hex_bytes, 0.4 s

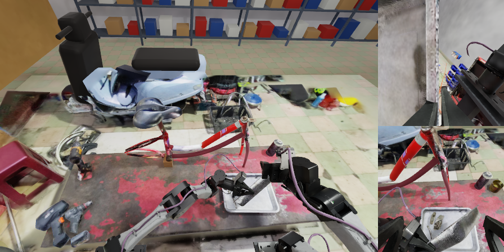R 370 603 331, 1 56 83, 100 -3 1, 90. L 342 838 295, 93 -9 -36, -36 -47 -81, 2. Camera 1101, 2 75 66, 100 -3 0

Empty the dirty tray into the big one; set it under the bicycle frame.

8008008008008008000007D19F381FA8161596AFFF
